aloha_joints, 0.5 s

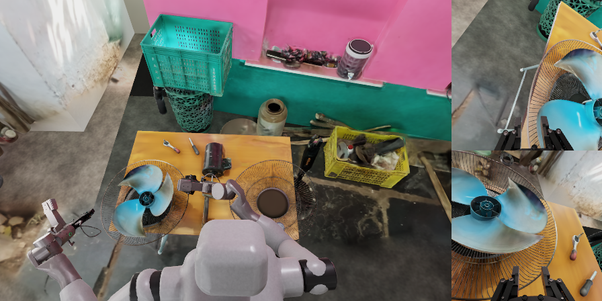R joints 25 0 -44 -86 -27 29 40, 462 188 164, 43 73 -53, 89 -22 41, 31. L joints 24 46 -47 -82 -41 58 -40, 358 615 142, 72 -14 -68, 21 -89 41, 27. Camera -83 10 1318, 52 -2 -85, -7 -100 -1
[0.414, 0.796, -0.815, -1.436, -0.707, 1.014, -0.695, 0.38, 0.445, 0.004, -0.773, -1.504, -0.463, 0.505, 0.690, 0.44]

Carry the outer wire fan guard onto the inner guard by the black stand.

[0.441, 0.795, -0.768, -1.437, -0.773, 0.962, -0.627, 0.37, 0.584, -0.112, -0.610, -1.328, -0.245, 0.887, 0.726, 0.37]
